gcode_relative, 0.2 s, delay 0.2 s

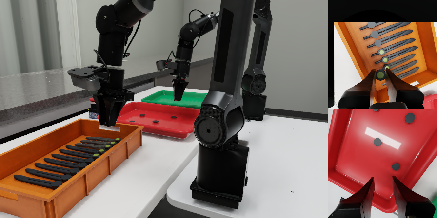R 232 -97 89, 6 23 -97, 43 -88 -19, 31. L 279 249 101, 10 10 -99, 95 -30 6, 20. Camera -89 745 293, 39 -88 -27, -91 -41 0

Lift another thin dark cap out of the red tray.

T1 G91 G1 X0.9 Y-2.4 Z-5.1 A-1.5 B0.2 C0.1 S31.5
T2 G91 G1 X0.9 Y3.0 Z-8.0 A2.0 B0.3 C-0.5 S14.5
